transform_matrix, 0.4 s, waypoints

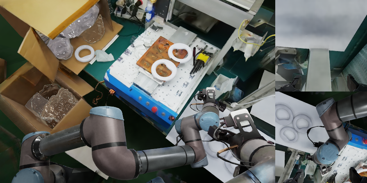R 372 -356 428, 49 1 -87, -1 100 0, 88. L 655 -404 107, 75 -22 -63, 27 96 -1, 88. Camera 186 -100 994, 39 11 -91, 28 -96 0
right matrix: -0.874 -0.009 0.486 0.372 -0.005 1.000 0.009 -0.356 -0.487 0.005 -0.874 0.428; gripper: 0.088
left matrix: -0.608 0.269 0.747 0.655 0.162 0.963 -0.215 -0.404 -0.777 -0.010 -0.629 0.107; gripper: 0.088

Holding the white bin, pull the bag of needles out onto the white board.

left matrix: -0.549 0.259 0.794 0.664 0.145 0.966 -0.215 -0.418 -0.823 -0.003 -0.568 0.055
